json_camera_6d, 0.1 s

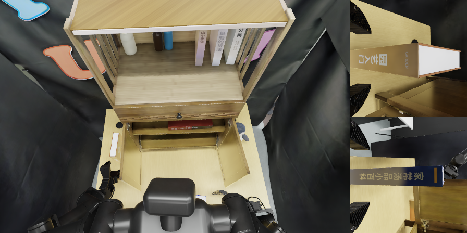R 222 514 1192, -96 3 28, 10 -89 44, 86. L -377 297 1293, 2 -47 88, 100 0 -2, 84. Camera 1427, -2 -44 -90
{"right": {"position": [0.222, 0.514, 1.192], "rotation": [-0.259, -0.453, -0.853, 0.101, -0.891, 0.442], "gripper": 0.086}, "left": {"position": [-0.377, 0.297, 1.293], "rotation": [-0.012, -0.880, -0.475, 1.000, -0.003, -0.021], "gripper": 0.084}}

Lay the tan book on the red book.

{"right": {"position": [0.222, 0.514, 1.191], "rotation": [-0.258, -0.453, -0.853, 0.102, -0.891, 0.442], "gripper": 0.085}, "left": {"position": [-0.377, 0.281, 1.315], "rotation": [-0.010, -0.878, -0.479, 1.000, -0.006, -0.010], "gripper": 0.085}}
